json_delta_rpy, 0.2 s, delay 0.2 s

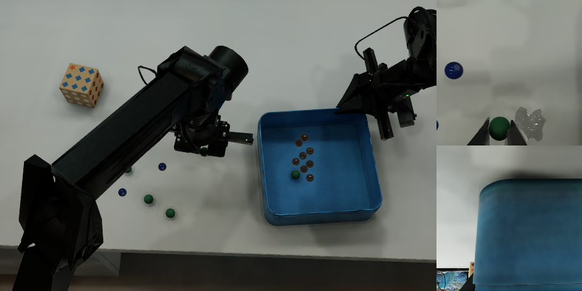R 458 -193 56, -5 66 -75, -100 -7 1, 3. L 381 49 44, 0 0 -100, -17 -99 0, 15. Camera 26 0 872, 40 3 -91, 2 -100 -2

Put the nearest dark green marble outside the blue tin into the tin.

{"right": {"grip": 0.00}, "left": {"position": {"x": -4.8, "y": -23.9, "z": 10.7}, "rotation": {"roll": -0.9, "pitch": -2.6, "yaw": 0.3}, "grip": 0.00}}
